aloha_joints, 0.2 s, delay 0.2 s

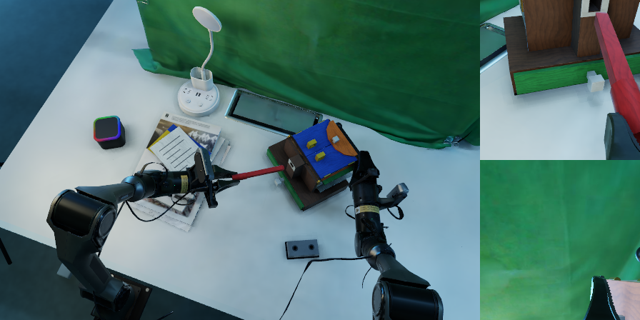R joints 11 117 -53 -7 -57 94, 520 -176 144, 96 28 -7, -6 -2 -100, 45. L joints -4 102 -40 73 -54 -31, 367 126 111, 51 -78 -36, -83 -55 0, 16. Camera 31 -19 1020, 39 15 -91, 35 -94 0
[-0.061, 1.775, -0.706, 1.272, -0.937, -0.546, 0.16, 0.192, 2.049, -0.930, -0.131, -0.996, 1.646, 0.45]

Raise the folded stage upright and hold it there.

[-0.069, 1.777, -0.720, 1.255, -0.921, -0.556, 0.00, 0.180, 2.087, -0.939, -0.126, -0.942, 1.634, 0.46]
